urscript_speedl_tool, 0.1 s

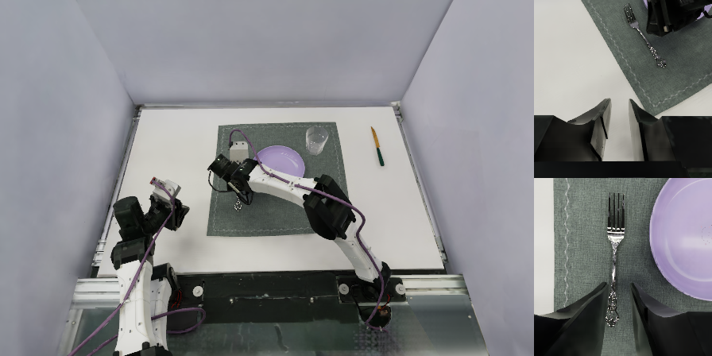R -91 892 516, -5 76 65, 100 1 7, 25. L -256 816 378, 43 43 80, 88 -1 -47, 25. Camera 957, 0 86 51, 100 0 0

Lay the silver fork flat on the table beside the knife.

speedl(in_tool([-0.003, -0.016, 0.000, 0.00, 0.00, 0.00]), a=5) # right
rq_move(184) # right
speedl(in_tool([0.000, 0.000, 0.000, 0.00, 0.00, 0.00]), a=5) # left
rq_move(186) # left
